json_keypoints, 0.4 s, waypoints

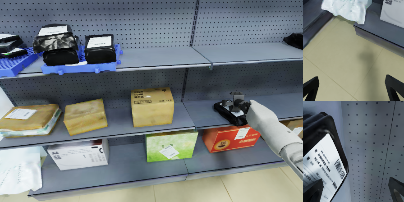R 405 -984 -345, 67 -62 -40, 29 -28 92, 89. L 596 282 -472, 78 8 -62, -1 -99 -14, 90. Base. Head -44 37. Camera 176 7 275, 58 -55 -60, -69 -72 0
{"right": {"points": [324.5, -909.4, -297.2, 389.3, -968.9, -395.4, 421.1, -999.0, -295.5]}, "left": {"points": [501.7, 272.5, -397.9, 595.0, 227.8, -479.8, 596.1, 336.3, -464.3]}, "base": [0.0, 0.0, 0.000], "head": [-0.763, 0.646]}

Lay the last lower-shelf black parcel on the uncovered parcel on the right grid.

{"right": {"points": [281.7, -891.5, -296.8, 346.4, -951.0, -395.2, 378.2, -981.5, -294.4]}, "left": {"points": [501.7, 272.5, -397.9, 595.0, 227.8, -479.7, 596.1, 336.3, -464.3]}, "base": [0.0, 0.0, -0.001]}
